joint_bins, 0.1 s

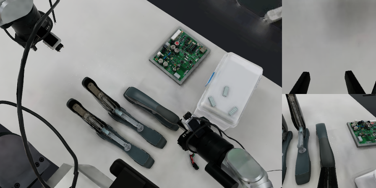R joints -72 -60 87 -95 24 -12 -9, 356 -30 114, 18 80 -57, 98 -21 0, 0. L joints -85 107 -94 -89 -68 -58 2, 298 514 210, 0 0 -100, -100 -1 0, 59. Camera 142 -11 1090, 22 16 -96, 58 -81 0

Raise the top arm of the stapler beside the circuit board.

136 130 121 136 128 121 121 0 128 128 128 128 128 128 128 179
